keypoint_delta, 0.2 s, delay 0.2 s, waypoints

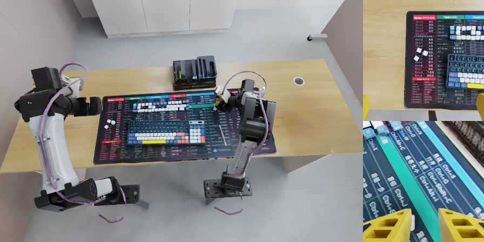R 178 891 563, -63 66 40, 45 -11 88, 25. L -370 615 374, -6 87 49, 100 2 8, 94. Camera 936, -1 89 45, 100 1 0

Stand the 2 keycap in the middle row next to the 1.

R500510492488493485491498494 L500500500505500500496500500
